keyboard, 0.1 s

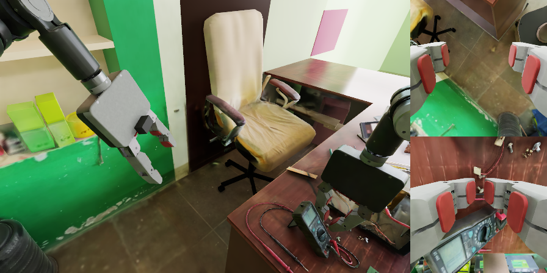R 384 573 343, -1 100 1, 58 1 -81, 22. L -123 392 428, 33 93 18, -24 27 -93, 106. Base. Camera 607, 0 58 82, 100 0 0

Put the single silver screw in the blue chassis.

R> f1 z5
